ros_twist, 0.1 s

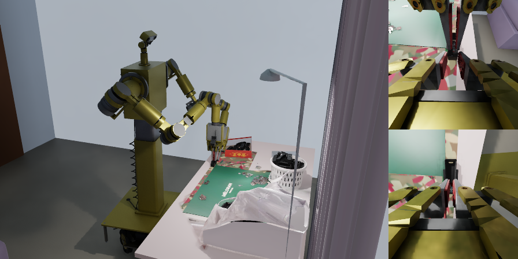R 452 -130 38, -1 0 -100, -100 7 1, 6. L 455 -97 24, -4 -74 -67, -100 5 -1, 21. Base. Camera 784 -1917 872, -23 91 -34, 97 24 0

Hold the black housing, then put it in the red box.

right_twist: {linear: {x: 0.006, y: 0.008, z: 0.001}, angular: {x: 0.00, y: 0.00, z: 0.00}}
right_gripper: {position: 0.003}
left_twist: {linear: {x: 0.000, y: 0.000, z: 0.000}, angular: {x: 0.00, y: 0.00, z: 0.00}}
left_gripper: {position: 0.016}
cmd_vel: {linear: {x: 0.000, y: 0.000}, angular: {z: 0.00}}
